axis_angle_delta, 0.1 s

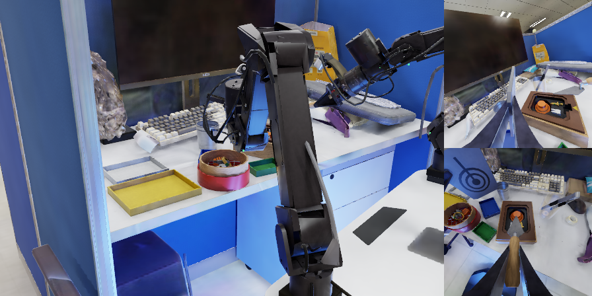R 300 -200 160, 77 14 -62, 19 -98 1, 17. L 415 -28 195, 62 -78 13, -73 -63 -28, 6. Camera -255 759 450, 64 -68 -36, -73 -69 0

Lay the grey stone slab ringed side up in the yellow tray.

right position: 0.0 0.0 0.0; gripper: 0.0
left position: 0.4 2.6 0.9; rotation: -0.60 0.74 0.30 11.2; gripper: 0.0
